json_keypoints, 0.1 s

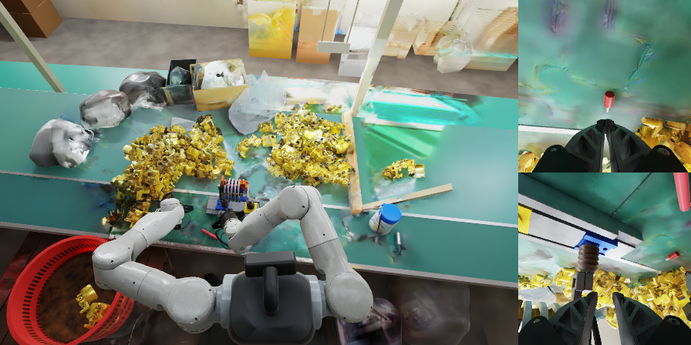R 438 170 153, 74 29 -61, -39 92 -2, 18. L 494 391 79, 48 14 -87, -13 99 9, 0. Camera -119 31 1310, 54 -2 -84, -5 -100 -1
{"right": {"points": [349.7, 135.1, 226.0, 445.8, 152.7, 153.7, 431.1, 187.8, 152.7]}, "left": {"points": [436.1, 374.4, 182.9, 492.4, 401.0, 79.9, 495.1, 381.3, 78.2]}}

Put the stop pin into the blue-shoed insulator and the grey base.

{"right": {"points": [349.3, 134.4, 224.6, 444.7, 151.5, 151.3, 430.4, 186.5, 150.6]}, "left": {"points": [443.9, 379.6, 170.2, 499.8, 409.1, 67.7, 501.9, 389.3, 65.2]}}
